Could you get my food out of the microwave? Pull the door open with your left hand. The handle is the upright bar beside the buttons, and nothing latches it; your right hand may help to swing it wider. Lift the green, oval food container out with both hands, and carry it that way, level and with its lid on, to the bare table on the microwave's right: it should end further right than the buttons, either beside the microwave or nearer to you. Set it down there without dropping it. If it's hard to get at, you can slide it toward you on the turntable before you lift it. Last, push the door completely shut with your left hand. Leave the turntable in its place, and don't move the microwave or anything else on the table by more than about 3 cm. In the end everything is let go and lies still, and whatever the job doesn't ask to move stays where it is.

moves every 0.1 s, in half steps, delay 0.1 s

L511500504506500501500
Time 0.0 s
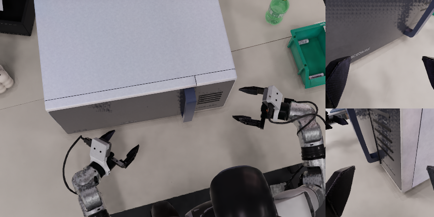C574 R551786339406523525529514595084e602781283 L474793315557536574582475448084e469779240

L525500507510500500500
L558492514524500501500
L584486519536498501500
L619474525547490499485
L641462527552484496485
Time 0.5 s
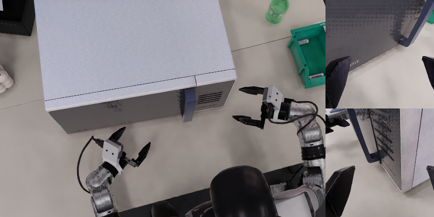C574 R551786339406523525529514595084e602781283 L484793318556523580583481447081e476785239

L656448528549478490477
L656438528544474487485
L625446538529480490485
L597456546519486496492
L565474550510494502494
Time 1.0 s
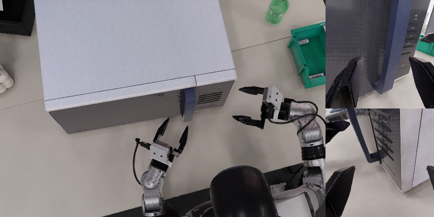C574 R551786339406523525529514595084e602781283 L511783326540494591591489459051e497795238

L547488549
L532498535499502504500
L524500523
L521500508498502502473
L520496502500504500473
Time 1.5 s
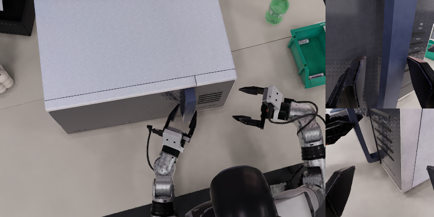C574 R551786339406523525529514595084e602781283 L517781334537493592592492462042e500796247

L514496501500502500484
L508496502500500500491
L508496502500500500491
L508496502500500500491
L508496502
L508496502
L508496502
L508496502
L508496502
L508496502
L508496502
L508496502
R501498496502498500500 L510496492502502500490
R502494490504496501500 L510496484502504500490
R502488478508490500500 L511496455502512500490
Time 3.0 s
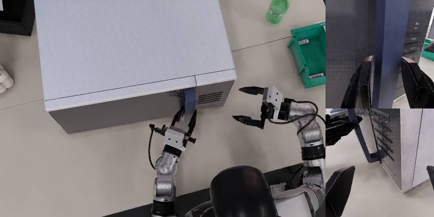C574 R551786339406523525528514595084e603781282 L518781334539493592591492460029e500796246

R502480470513486499500 L514496433502520500490
R498470459521480498500 L510494412502526500490
R494464450524474501500 L508494402500530500490
R478456448530468502500 L501492396500534500490
R465452454534466505500 L497492395500534498490
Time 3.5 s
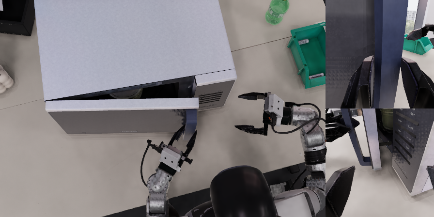C574 R551782331403521514515503599084e604780280 L519781318553493584584495446029e496793234

R446450462536466505495 L489492396499536496490
R435452468535468507495 L485492395497534495490
R440460475532472505495 L484492411495530495490
R449468481526478503500e490490531 L484492427495524495490
R466480487518484502500e498486522 L490492451495518493516
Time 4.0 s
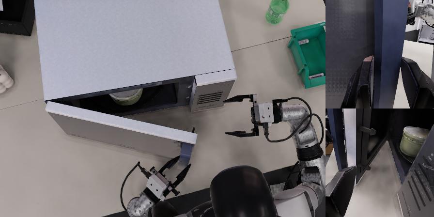C574 R539772325401515496493478597078e601780285 L515781297571496570570495429029e490783219

R475486491512490502500 L493490466497512493516
R487492495505494503500 L498492481499506496511
R494496499 L500496490
R498496502 L503496495
L505498495
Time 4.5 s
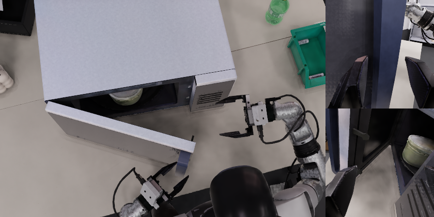C574 R536770323402515492487471595078e601779288 L513780292575496566565493425043e488780215

L505498495
L505498497
L505496497
L505498497
L502498498
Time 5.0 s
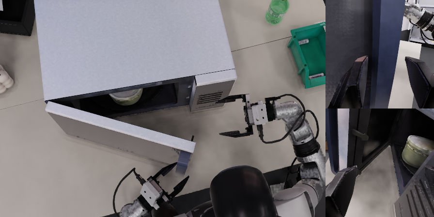C574 R535770323402515491487471595078e601779288 L513780291575496565565492425043e488779215

hold
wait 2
R495496497502498500500 L496496497
R489492496506496501500 L491492494500502500500
R475478491514492503500 L480480486502506502500
R464466486522488504500 L469472481501510504500
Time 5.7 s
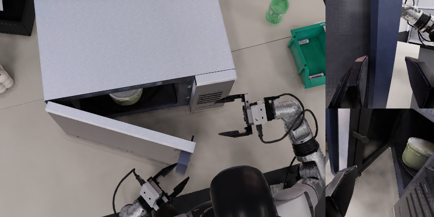C574 R534768323402514490486469594078e600778289 L513779290576495565564491424043e488778215

R446452483531486506504 L455454479502510511500
R434444482536484505500 L445440478505510515500
R422446484536484505500 L436426483508504520500
R417454489532488505500 L431420488510498522500
R412476490526490501500 L435420491509494524500
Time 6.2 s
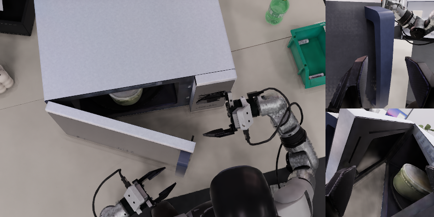C574 R521756319403512480477447582081e592776298 L503768286581501558558499419043e480770213

R412492492521494498500 L436422493507490524500
R409514475517490495500 L440422494508486522500
R407526458513488495500 L440422494508484522500
R404540429514480493500 L442422492503482523500
R403546404516476491500 L442424492499480524500
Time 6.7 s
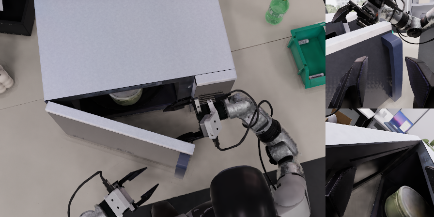C574 R501755313405515473470437571081e578774304 L492752283577512562561512422043e475759212

R405556397522478490500 L448438495490476527500
R406560399529482490500 L451450498484474527500
R413566408539486490500 L459468500478474528500
R417570416547490491500 L465478503474476529500
R425576427560494494500 L471496500469478532500e506438501
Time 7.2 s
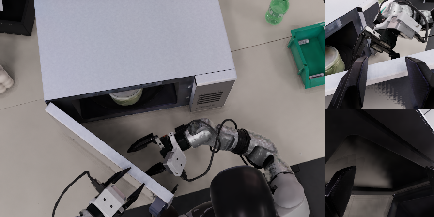C574 R481766291412527462455428553081e564774303 L484744282564535568569513428043e474746212

R430578434570494496500 L472510498464478534500e509438504
R445572458567498500500 L469532494462480537500
R458564475561502502500 L468548489457484540500
R482550510543512507500 L455556482459484543500
R494536529532518511500 L444556476462484543500
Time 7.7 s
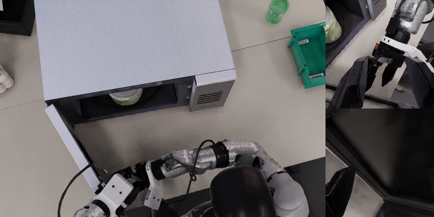C574 R469780280414543473452414518081e554772301 L481751281548566558573507432043e475735213

R504522542524522513500 L426534472478480547500
R506512538522522513500 L414516472492476547500
R506504538521522515500 L397498473509472547500
R508500538523520515500 L390496471517470544500
R510496541523520515500 L396498479530478545500
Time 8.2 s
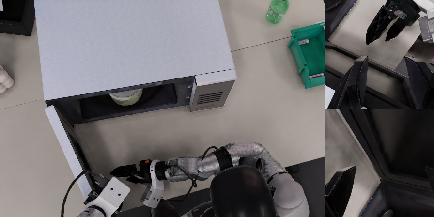C574 R470787288409541496459409506081e558775300 L467760274516585550578520440043e479733210

R512494539521520515500 L408502483533488546500
R514492540521522517500 L447504501536514554500e524562474
R516492540521524517500 L479504514534532562500e520568482
R518490542523524517500 L508506530534546570506
R520488543525524517500 L519508539536550575506
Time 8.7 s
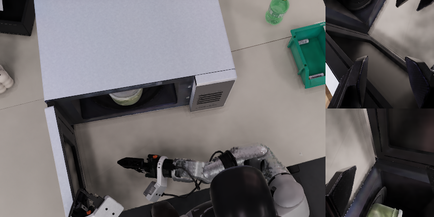C574 R474789297407533516466406498081e562778299 L457760274492569572559561448044e484747204

R524488542525524515500 L519512545532544572507
R525486538525522515500 L519516549529538567500
R526484534523522515500 L516520552526530561506
R526484532521520517500 L515524554523526556500
R526482530521518515500 L515530558521518547506
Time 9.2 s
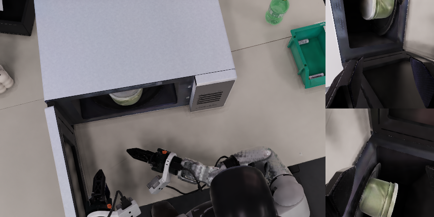C574 R479789306409522536472405488081e566781298 L463762285491541591506591459054e485765208

R526482530521518515500 L514532562521512539500
R525482528522518513500 L511530568522506531500
R527482528522520513500 L508528571523504527500
R530482533522520513500 L500532580519504526500
R532480535524522513500 L492538586515506526500
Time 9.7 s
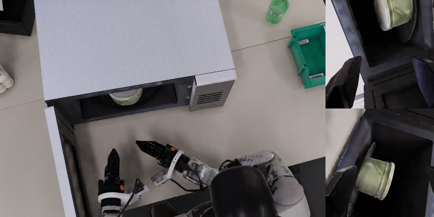C574 R485787313414510551477405479081e568783296 L467766301493520598479595479059e483779219

R533476539524524513500 L478550596507508528500
R532472541524526513500 L473558603500512531500
R522466552521528515500 L475562609490520539500
R514462560517530516500 L483562613483526543500
R503462564511528517500 L484556597479526545500
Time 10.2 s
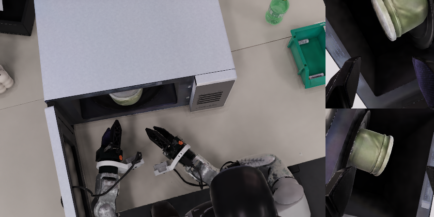C574 R491785323425497566478407470081e569785294 L466774323501513599455589489059e476785237

R501464564507526514500 L484550578477522542500
R498472549502518511500 L482538549479514532500
R499478535501512506500 L481524531485508523500
R501484516501506504500 L485512513491502512500
R497486504 L486500507498500508500
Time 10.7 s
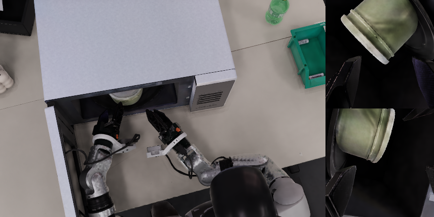C574 R491780334436491576479406471081e563784294 L465783336512529595433573486059e467779251

R498488500 L487492503
R496488497 L487486505
R498488498 L487484505
R498488498 L487486505
R498488498 L489490502
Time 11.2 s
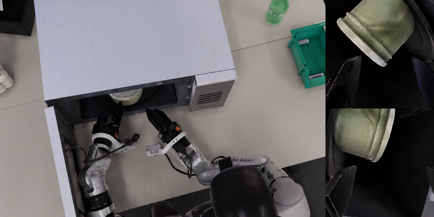C574 R491780334436491577479406472081e563784294 L464784337512530595432572486059e467778251

R498490498 L492492500
R498494498 L496492501
L498496502
hold
hold
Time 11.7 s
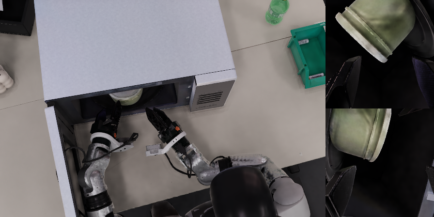C574 R491779334436490576480407471081e563783294 L463783337511529595431571486059e467778252

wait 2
R498500510 L498498508
R496500520 L496498518
R490500547498506498500 L493496542500510498500
R485502571495512495500 L490498557500518498500
R484504589495512495500 L485506571496516499500
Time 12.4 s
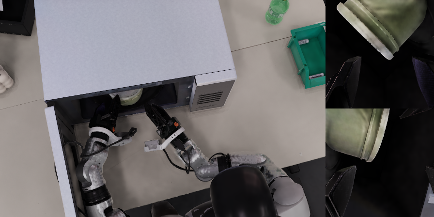C574 R490778337437488577481407470081e562783294 L463780341512527596432572489059e466776255

R488510598495510495500 L485520572494510499500
R492514590495506497500 L489526563492506498500
R494514576494504499500 L491530551492502500500
R497516553494500499500 L497528536492502500500
R497514536496498497500 L503522527494504501500
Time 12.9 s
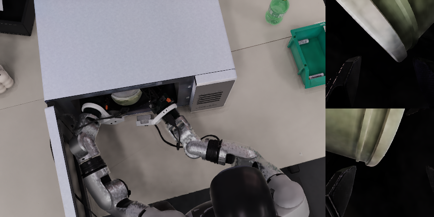C574 R486776355441490580478407472081e553775297 L460779357520526595431572495059e467766273

R494510521498494498500 L509516518496506501500
R489506512498490500500 L516512513496510501500e506472522
R484502501498488500500 L528508512498512500500e505478515
R477498491500486502500 L535508509499512496500
R471494482500486502500 L545508507499514494500
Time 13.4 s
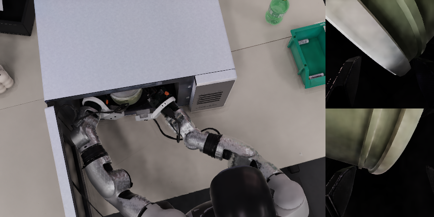C574 R484777358437491577479406471081e551773298 L461781360524528593430571496059e468761279

R459488469499484504500 L554502507500516492500
R451484459501480504500 L566502507500520488500
R441482449501476504500 L578502508499524485500
R445476448503476505500 L575494503501524486500
R448468446505476507500 L571486500502522488500
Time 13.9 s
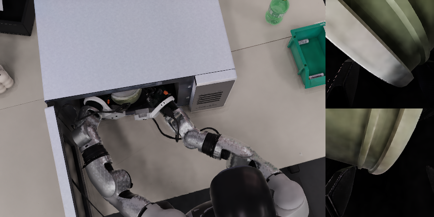C574 R483777359437491577479406472082e550772298 L461781361523528593430571496061e468761279

R451460439507476507500 L571476492504522489500
R456454434509476506500 L572468486505524487500
R459454430509476504500 L573462482507524485500
R460460428507478504500 L571458482509524486500
R459470430505478503500 L570458488511524486500e490500482
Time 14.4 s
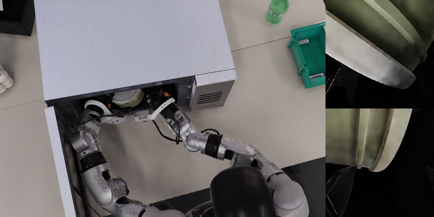C574 R483773356437489577481406471082e553773299 L462782357523532592429570493061e466763274

R458480436504478503500 L569456494513522486500e492496488
R458486444504478501500 L567460502513522484500
R459486451504478501500 L566464507513522484500
R457486452504478501500 L565464509513522484500
R457486452504478501500 L563464509513522484500
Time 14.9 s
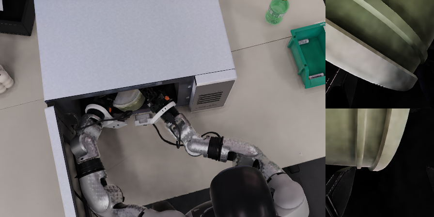C574 R484771353437489577481406471082e554774299 L463781354523533592429570493062e464763270

R456486454505478503500 L563462509513522484500
R454486454505478503500 L563464509513522484500
R454486454505478503500 L563464509513522484500
R454486454504478503500 L562464509513522484500
R455486452504478501500 L563464509513522484500
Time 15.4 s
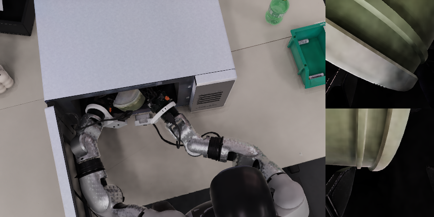C574 R484771353438488577481406471082e554774299 L463781354523532592429570493062e464763270

R455488452504476501500 L563464509513522484500
R460486455504476501500 L564460507515522487500
R466486458504476501500 L564458507515522487500
R471486461502474502500 L562454507515520487500
R475488462502474502500 L560450506515518487500
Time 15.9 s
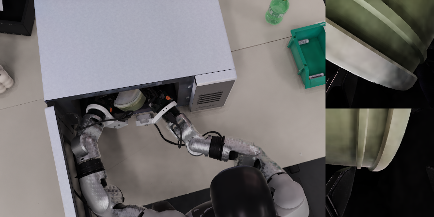C574 R485771353436489576481407470082e556774300 L464780354523532592429570493062e464763270

R475488464502476502500 L558450506515518487500
R473488464502478502500 L556452505515518487500
R468488465502480502500 L554458507513518486500
R466488464502480502500 L552464507513518488500
R466488464502482502500 L552468507511518488500
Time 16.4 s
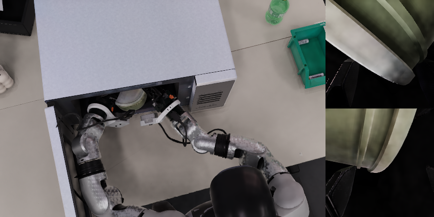C574 R486771353434489574481407469082e559775301 L465778354523531592429570494062e463763269

R465488464502482502500 L552468507511518488500
R465488464502482502500 L552468507511518488500
R466488464501482504500 L552468507513518488500
R465488464501482504500 L552468507513518488500
R466488464501482504500 L552468507513518488500
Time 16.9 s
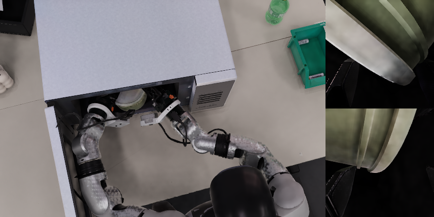C574 R486771353434489574481407469082e559775301 L465778354522531592429570494062e463763269

R466488464502482502500 L552470507511518488500
R465488464502482502500 L552470505511518488500
R465488464502482502500 L552470505511518488500
R469488461502482502500 L555470501511518488500
R474490458502482502500 L558472498511518488500
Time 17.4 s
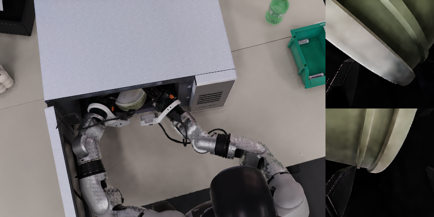C574 R486772353433490574481407470082e560775301 L465777354522531593429570494062e463763268

R484492448504480503500 L566472485511516488500
R494496440505478503500 L573474474511514488500
R509492428505470503500 L584468460512504490500
R518488422505464505500 L588462451514496491500
R526484415503458505500 L594454442516488493500
